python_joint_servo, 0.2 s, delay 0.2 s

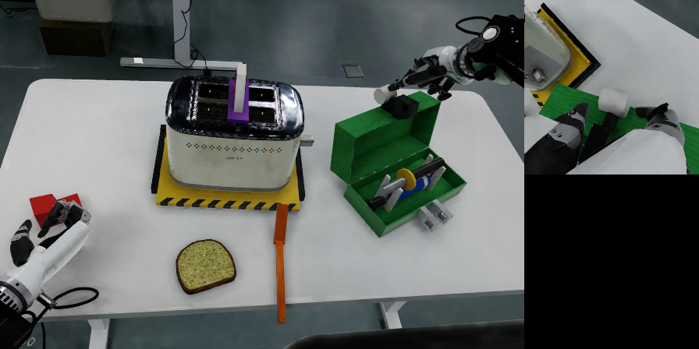R joints 109 -14 -45 50 7 2 -32, 603 -191 190, 23 55 -80, 68 -68 -27, 45, tips 26 123 186, 28 185 203, 3 129 154, -17 138 147, -37 148 142. L joints -3 53 -50 -74 -126 14 36, 426 432 56, 88 40 -24, 42 -91 3, 49, tips -29 96 198, -32 178 206, -4 124 152, 14 136 145, 32 148 139. Camera -3 196 690, 62 -16 -77, -11 -99 12
right.servo_j([1.900, -0.250, -0.786, 0.877, 0.123, 0.034, -0.563])
right.gripper.move(0.045)
right.move_thumb(0.026, 0.123, 0.186)
right.move_index(0.028, 0.185, 0.203)
right.move_middle(0.003, 0.129, 0.154)
right.move_ring(-0.017, 0.138, 0.147)
right.move_little(-0.037, 0.148, 0.142)
left.servo_j([-0.058, 0.931, -0.881, -1.286, -2.191, 0.249, 0.629])
left.gripper.move(0.049)
left.move_thumb(-0.029, 0.096, 0.198)
left.move_index(-0.032, 0.178, 0.206)
left.move_middle(-0.004, 0.124, 0.152)
left.move_ring(0.014, 0.136, 0.145)
left.move_little(0.032, 0.148, 0.139)

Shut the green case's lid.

right.servo_j([1.830, -0.164, -0.826, 0.785, 0.190, 0.014, -0.545])
right.gripper.move(0.035)
right.move_thumb(0.025, 0.124, 0.186)
right.move_index(0.027, 0.183, 0.203)
left.servo_j([-0.002, 0.625, -0.996, -1.667, -2.218, -0.408, 0.083])
left.gripper.move(0.055)
left.move_thumb(-0.028, 0.097, 0.198)
left.move_index(-0.032, 0.178, 0.207)
